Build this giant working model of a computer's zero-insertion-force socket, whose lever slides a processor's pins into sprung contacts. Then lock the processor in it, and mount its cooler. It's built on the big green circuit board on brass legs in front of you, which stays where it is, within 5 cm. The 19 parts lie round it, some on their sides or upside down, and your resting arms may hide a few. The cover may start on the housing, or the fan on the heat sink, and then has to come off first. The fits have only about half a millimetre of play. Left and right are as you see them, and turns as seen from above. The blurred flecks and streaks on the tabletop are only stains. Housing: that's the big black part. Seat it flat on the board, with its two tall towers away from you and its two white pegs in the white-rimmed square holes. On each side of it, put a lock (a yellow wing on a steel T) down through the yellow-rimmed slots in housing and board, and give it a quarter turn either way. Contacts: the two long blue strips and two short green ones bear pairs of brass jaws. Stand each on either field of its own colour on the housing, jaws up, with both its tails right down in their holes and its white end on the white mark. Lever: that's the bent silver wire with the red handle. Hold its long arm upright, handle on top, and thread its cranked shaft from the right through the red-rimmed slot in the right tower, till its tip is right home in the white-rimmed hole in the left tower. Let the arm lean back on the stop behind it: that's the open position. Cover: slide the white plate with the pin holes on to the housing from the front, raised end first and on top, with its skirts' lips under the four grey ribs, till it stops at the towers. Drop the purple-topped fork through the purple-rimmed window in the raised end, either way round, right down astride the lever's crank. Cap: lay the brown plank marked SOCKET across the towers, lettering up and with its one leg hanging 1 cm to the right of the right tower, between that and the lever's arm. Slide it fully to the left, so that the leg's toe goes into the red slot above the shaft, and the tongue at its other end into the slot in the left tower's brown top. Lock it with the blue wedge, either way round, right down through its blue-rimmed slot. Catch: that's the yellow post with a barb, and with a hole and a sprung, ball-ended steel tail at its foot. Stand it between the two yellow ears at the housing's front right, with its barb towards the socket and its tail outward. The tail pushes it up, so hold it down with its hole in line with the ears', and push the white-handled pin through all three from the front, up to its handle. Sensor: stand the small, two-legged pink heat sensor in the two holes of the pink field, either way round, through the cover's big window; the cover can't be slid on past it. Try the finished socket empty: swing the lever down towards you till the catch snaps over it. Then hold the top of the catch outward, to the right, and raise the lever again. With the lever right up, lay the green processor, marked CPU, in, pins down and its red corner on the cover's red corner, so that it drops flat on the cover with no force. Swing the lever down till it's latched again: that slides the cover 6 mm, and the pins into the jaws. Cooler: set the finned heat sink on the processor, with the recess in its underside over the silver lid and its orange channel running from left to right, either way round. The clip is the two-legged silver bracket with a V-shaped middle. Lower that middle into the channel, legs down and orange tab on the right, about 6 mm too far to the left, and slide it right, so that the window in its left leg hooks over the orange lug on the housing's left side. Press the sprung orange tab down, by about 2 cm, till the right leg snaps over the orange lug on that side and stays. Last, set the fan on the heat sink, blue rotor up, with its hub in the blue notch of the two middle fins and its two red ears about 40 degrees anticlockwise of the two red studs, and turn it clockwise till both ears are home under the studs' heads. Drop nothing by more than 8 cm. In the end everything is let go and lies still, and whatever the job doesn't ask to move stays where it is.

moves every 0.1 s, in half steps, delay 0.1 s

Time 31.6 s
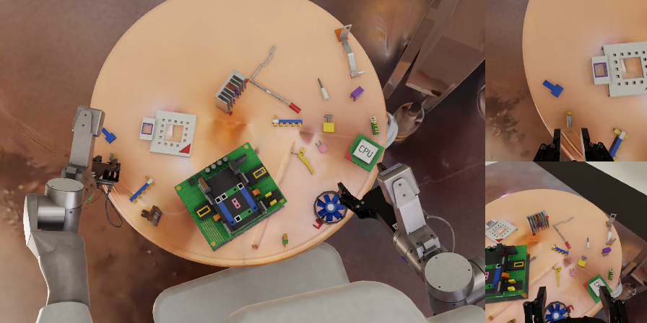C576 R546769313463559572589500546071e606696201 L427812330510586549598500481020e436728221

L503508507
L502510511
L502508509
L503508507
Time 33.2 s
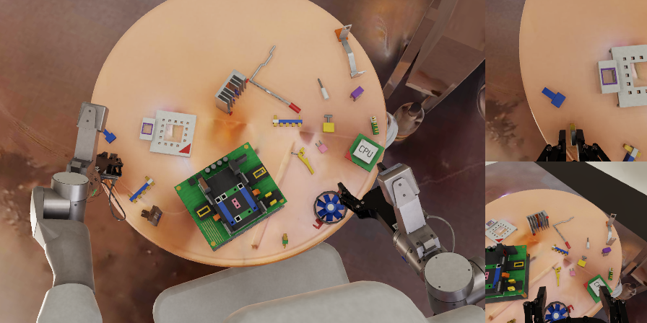C576 R546769313463559572589500546071e606696201 L427819334510586549598500481013e437728229

L503502505
L503500503
hold
hold
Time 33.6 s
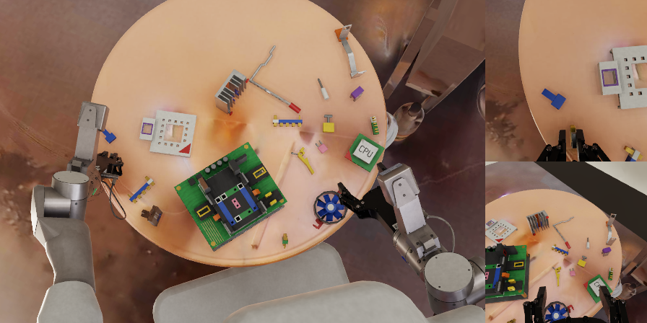C576 R546769313463559572589500546071e606696201 L427819335510586549598500481013e437727230

hold
L502500502500500500487
L502502502500500500487
L500502500500500500495
L502502498500500500495
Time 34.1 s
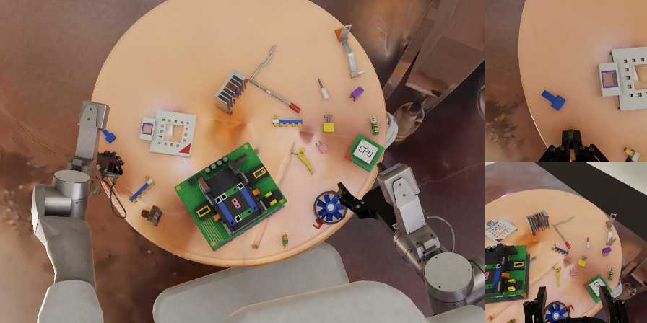C576 R546769313463559572589500546071e606697201 L427819335510586550598500481006e438727230

L500502498498500500495
hold
R480496508493496513460 L500496498
R458490515486490526460 L500490498
R440480530483486539461 L500482498
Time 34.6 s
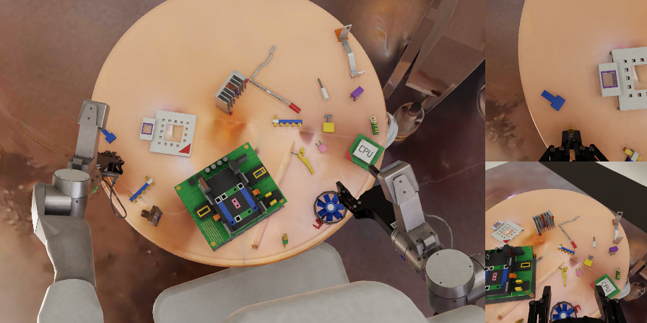C576 R543769313458560568588508548049e606698203 L428818335510587549598499481006e437727230

R427478535478484546480 L498480498
R423478540477482548491 L498472498
R423476544479482551500 L498466498
R425478545477484550500 L516458500505498485495
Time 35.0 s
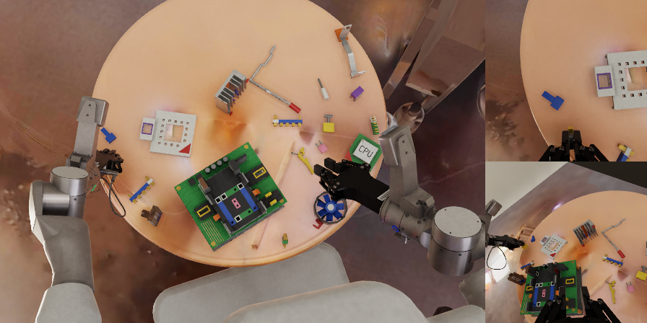C576 R527765318430550551572546553019e606708214 L428814335510587549598499480006e437728228

R423478542477484550500 L535452500509496469495
R420478540477482550500 L550438497510494453495
R420480540475482550500 L562424497512494443495
R417478541474482552500 L562418497515492440495
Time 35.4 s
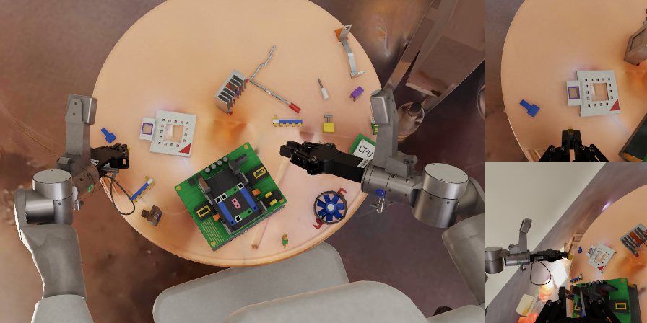C576 R511761324410528533542577548019e600720230 L438802336532578555595474482006e437728223

R416476539474482552500 L562418497515492440495
R422480536478484546500 L566420496513492439495
R429480534480486543500 L568420499514492437495
R445486525483490531500 L568420499514492437495
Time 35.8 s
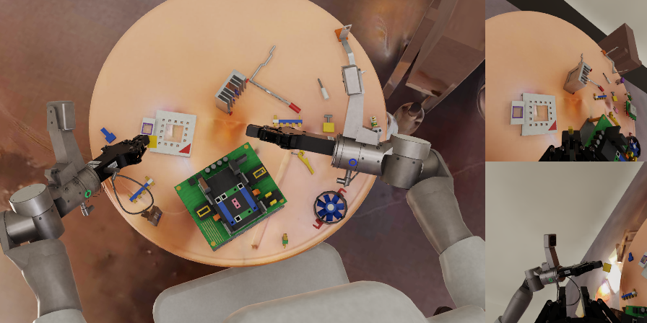C576 R495756331402498519505593536019e589727248 L452784336558550564575437481006e441730219

R461492520487492522500 L568422497514492437495
R479494510495496511500 L570422497514492437495
R491498504 L568424497512492437495
L564430496511492443495e540504486
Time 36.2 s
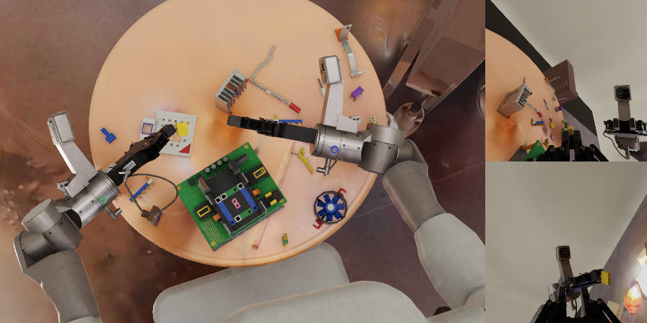C576 R489755334402487515492595530019e583729257 L467766336569513571541412476006e450731217

L558436496509494449495e534502485
L546458494506498464495
L533468497506498473495
L517486498503498486495
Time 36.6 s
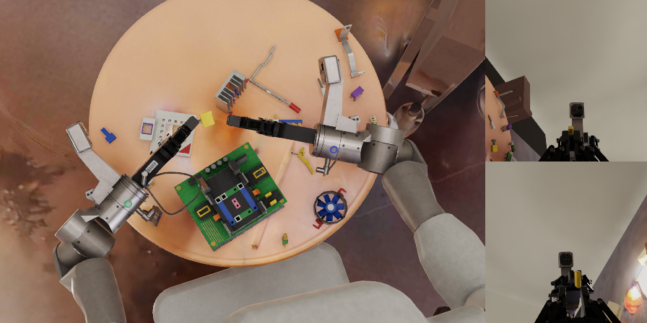C576 R489755333402487515491595530019e582729257 L477754336566486573512405471006e457732215

L504500499e492500492
Le487500493
L501504496
hold
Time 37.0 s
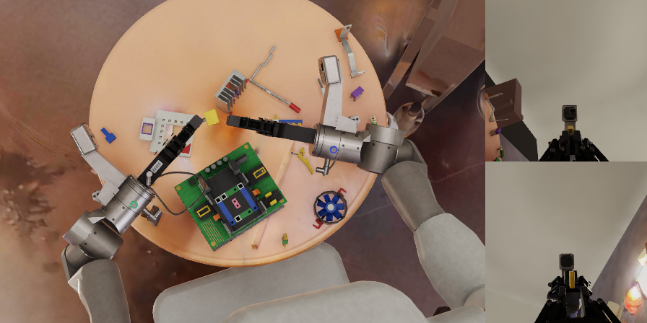C576 R488755333402487515491595530019e582729257 L478753336565482574509405470006e457732215

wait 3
R495500503
R491500504
R489498504
R489498504
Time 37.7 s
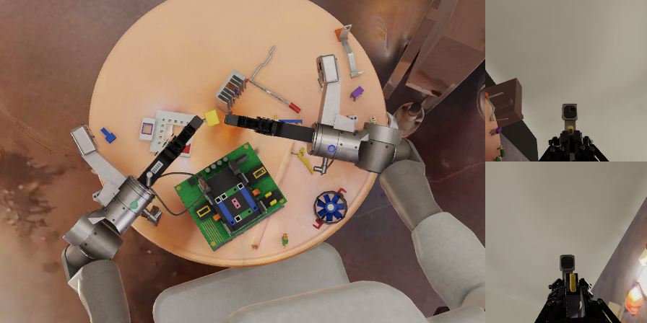C576 R487754334402486515491595530019e582729257 L478753335565483574509405470006e457732214

R489500504
R489500504
R487500501
R487500501
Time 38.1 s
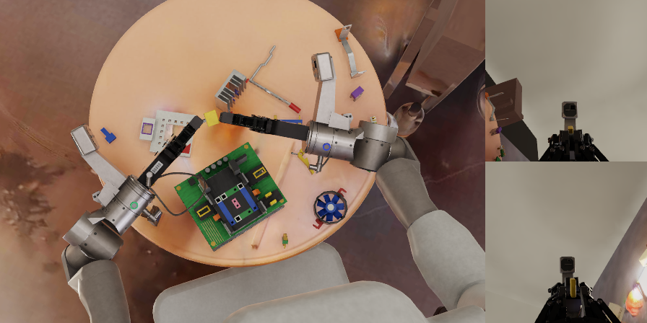C576 R485754335402486515491595530019e580729258 L478753335565483574509405470006e457732214

R487500501
R489500502
R487498501
R487500501
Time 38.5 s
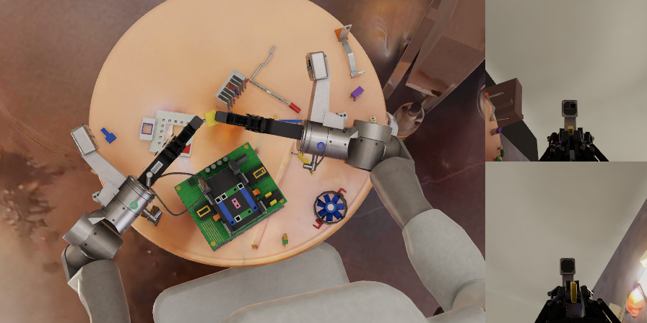C576 R483754335402486515491595530019e579730258 L478753335565483574509405470006e457732214

R487500501
R489500504
R491500502
R494500501
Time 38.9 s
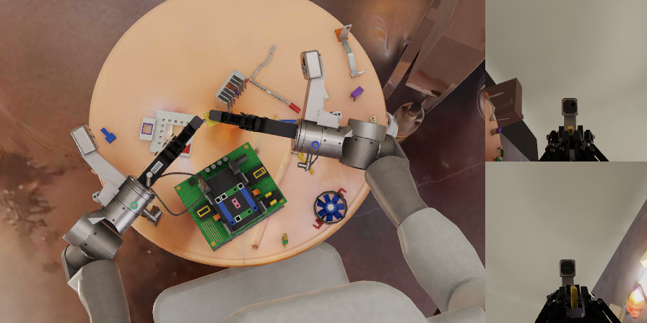C576 R481753335402486515491595530019e577730259 L478753335565483574509405470006e457732214

hold
hold
hold
hold
R500500500500502500481
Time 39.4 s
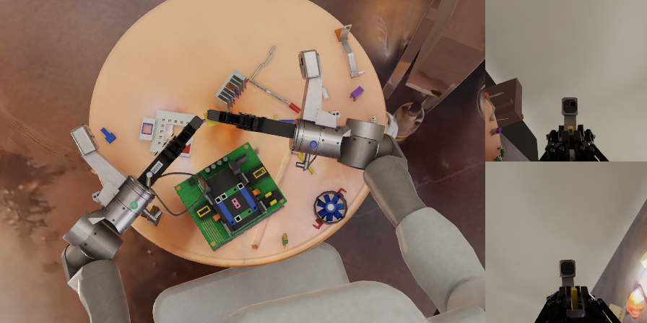C576 R480753335402486515491595530019e577730259 L478753335565483574509405470006e457732214

R498500502500502502481
R498498500500500502491
R500500500498500500494
R500498500500500500494
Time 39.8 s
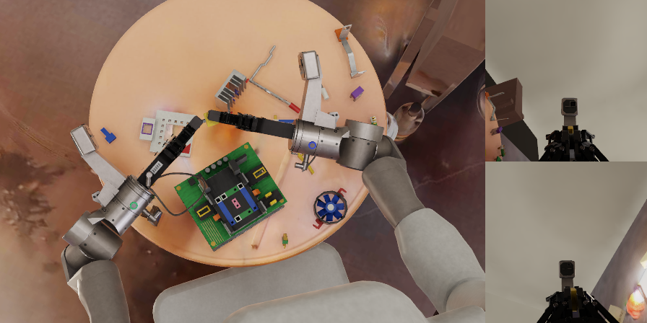C576 R480754335402486515491595529007e576730259 L478753335565483574509405470006e457732214

R500498500500500500494
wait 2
L500500500500500500514
L500500500500500500507
hold
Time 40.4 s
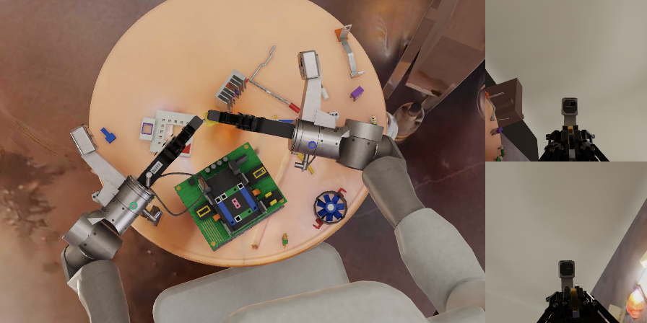C576 R479753336402486515491595529007e576730259 L478753335565483574509405470010e457732214

hold
hold
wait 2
L497502495
L492502490
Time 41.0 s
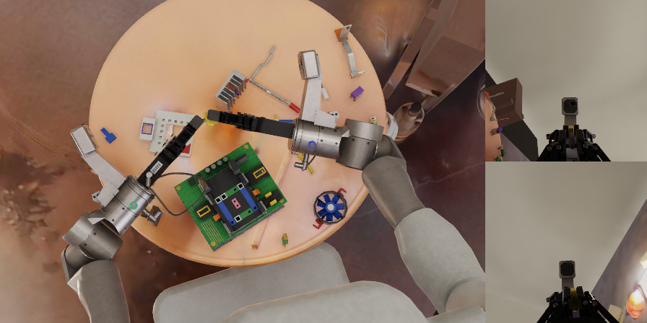C576 R479753336402486515491595529007e576730259 L478753335565483574509405470013e457732214

L487504487
L483504484e469498483
R507500495511490494494 L480506479e462498477
R512500490525480487494 L481512473
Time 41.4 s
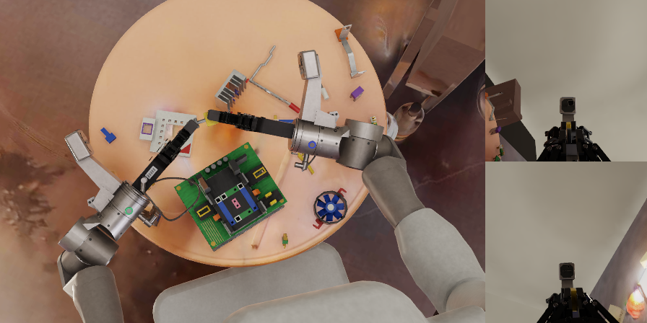C576 R480753335402486514491595530007e577730260 L476753333565482574508405470013e454732212

R521502490542470478494 L477510472
R525504487549464474494 L473508472
R529502488551460472494 L506506462502502511500
R530500486551460474494 L541504452501504523500e496492442
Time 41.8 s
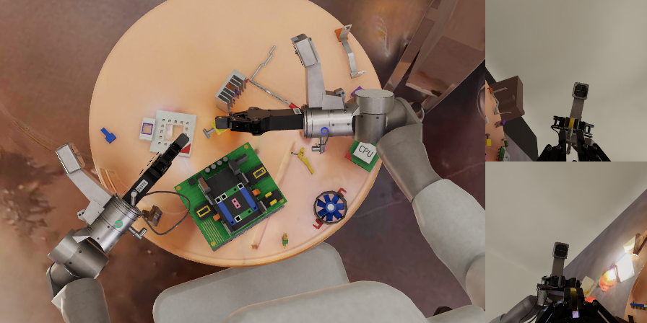C576 R484754331401501490495584555007e584726271 L472755327566483574510405470013e451731206

R527498488553460475494 L579502431503508533500e506484415
R527500488553460473494e544448569 L597502415505510542500
R527498488553460473494e545444567 L604500410505510542500
R530502486553460473494 L604496410505510542500
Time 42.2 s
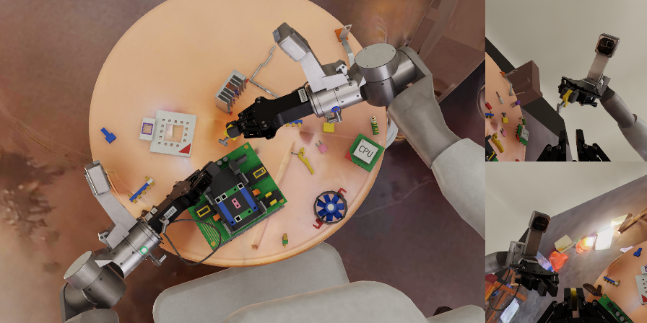C576 R489755328409527467489560579007e592718284 L488756314571500570533412467013e452728191

R530502484553460475494 L594524416504508538500
R528500486553460475494 L586548425505508534500
R528524486551460474494e523446546 L562590444501506523500
R528546486551460474494e517450543 L541612464501504513500
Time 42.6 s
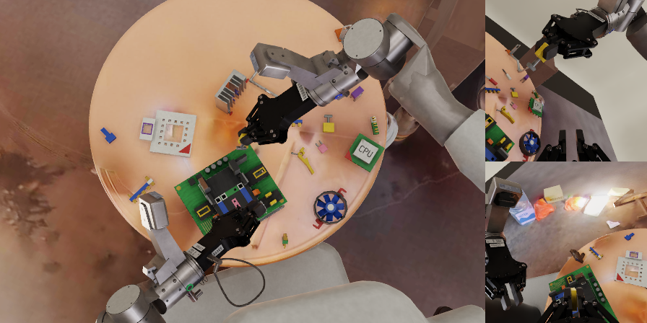C576 R494757324428556460473531591007e597709292 L505764299573517567553425461013e456723179

R531592488544466475494 L526634473497504512500
R521614490537472481494 L525630479498504510500
R518630485529476482494 L522620484498502508500
R516630483524478485494 L520610484498500508500e497522551
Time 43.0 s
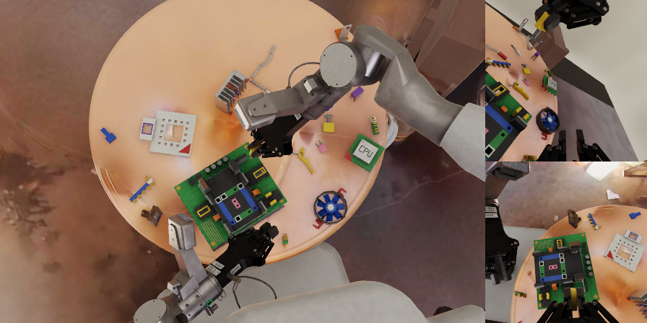C576 R499775323447578467455508589007e597705297 L511788293573523565558429460013e457725183

R514612485519482488494 L515582489501500506500e493516541
R513590487515486489494 L510560490
R506558493508492493494e483504504 L504530499
R503536495 L502508500
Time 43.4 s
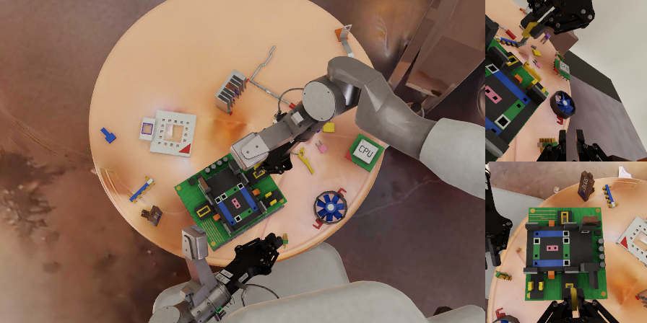C576 R501796321457586473446500584007e592708296 L513804291572525565561431460013e457728190

R502520502
R502514502
R502508500 Le485500503
R502504500 Le485500503
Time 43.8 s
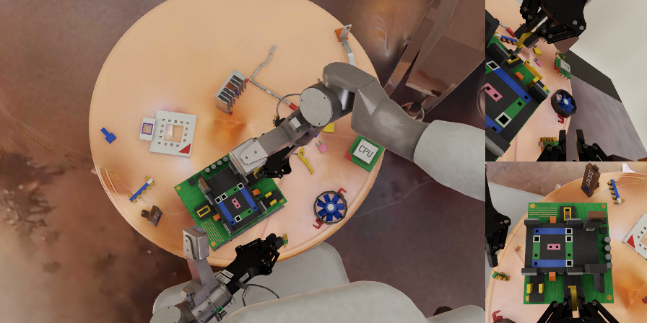C576 R501800320458586472445500584007e590709297 L514804291572525565560431460013e457728191

hold
R502502500
R504504501 L497500503
R504504501
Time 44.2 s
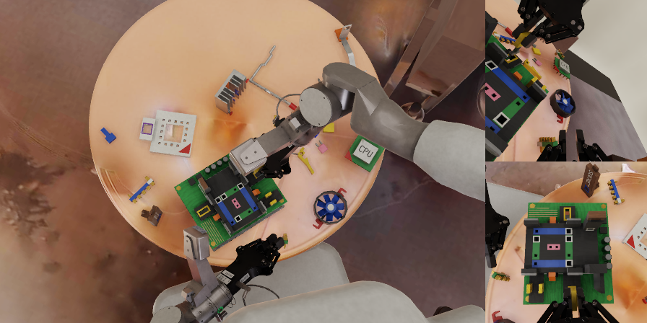C576 R501800320458586472445500584007e590709297 L514804291572525565560431459013e455728191

R504502501
hold
hold
R502502500
R502502500
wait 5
R502502500
R502504502498502498494
R502508502
R500510500
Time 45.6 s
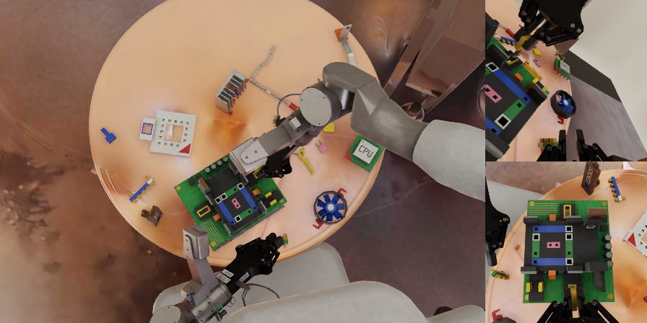C576 R502800321458587472446501584007e590709297 L514804291572525565561432459013e455728191

R500508498
R500506498
R500506500
R500508498
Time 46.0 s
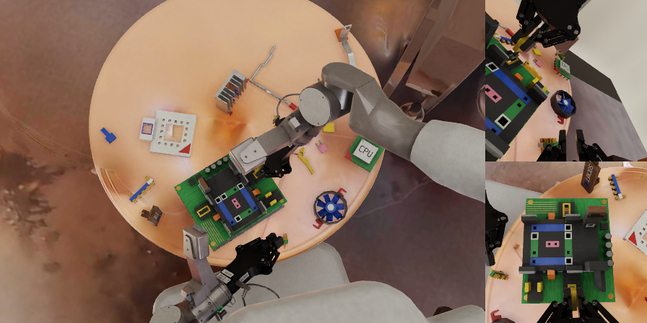C576 R502802321459587472446501584007e589709297 L514804291572525565561432459013e455728191

R498508498
R498506498
R498506498
R500510498
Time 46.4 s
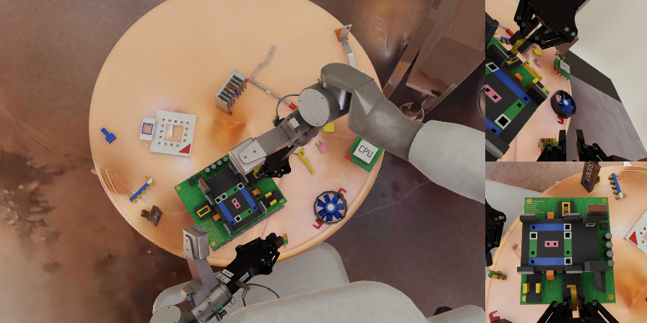C576 R502803321459587472446501584007e588710297 L514804291572525565561432459013e455728191

R500514498
R500516498
R500514498
R500514498
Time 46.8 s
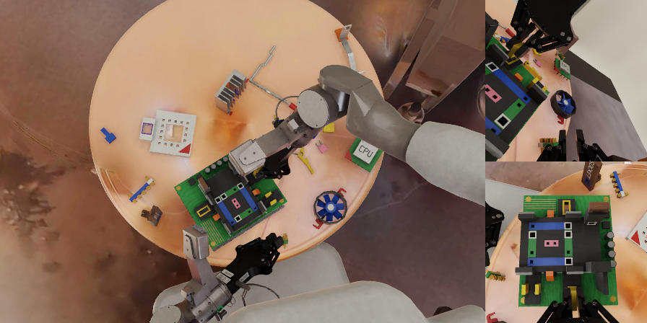C576 R502805321459587472446501584007e587710296 L514804291572525565561432459013e455728191

R500510498
R500508498
R500506498
R500504498
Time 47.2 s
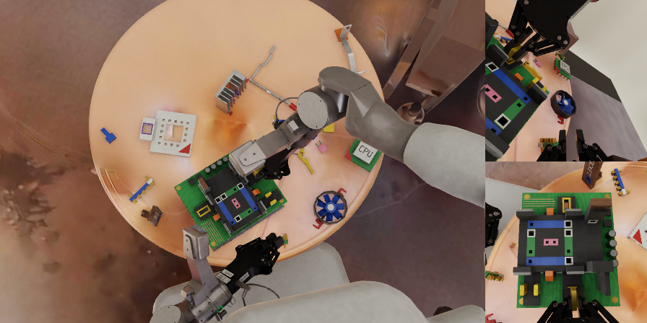C576 R502806321459587472446501584007e586711296 L514804291572525565561432459013e455728191

hold
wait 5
R498500502500530500494
R497500503500560500494
R502500500500570502494
